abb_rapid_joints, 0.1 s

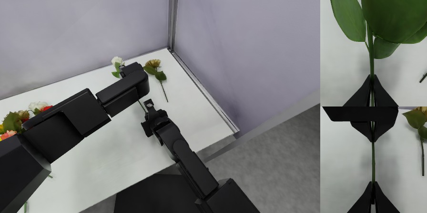R joints 1 -3 35 -89 3 -1 35, 483 80 70, 68 46 -57, 56 -83 -1, 5. L joints 38 -14 -58 77 41 83 -79, 568 139 80, 11 8 -99, 57 -82 0, 5. Torso joints 32. Base. Camera 220 26 606, 50 1 -87, 3 -100 1
T_ROB_R: MoveAbsJ [0.8,-2.9,35.2,-88.9,2.5,-1.0,34.6], vmax, fine, tool0;
T_ROB_R: g_MoveTo 4.9;
T_ROB_L: MoveAbsJ [38.1,-14.0,-57.9,77.3,41.2,83.0,-79.4], vmax, fine, tool0;
T_ROB_L: g_MoveTo 4.5;
Set_torso [32.0];
Set_base [0.0,0.0,0.0];

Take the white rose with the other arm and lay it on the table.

T_ROB_R: MoveAbsJ [0.8,-2.9,35.2,-88.9,2.7,-1.0,34.6], vmax, fine, tool0;
T_ROB_R: g_MoveTo 0.0;
T_ROB_L: g_MoveTo 0.0;
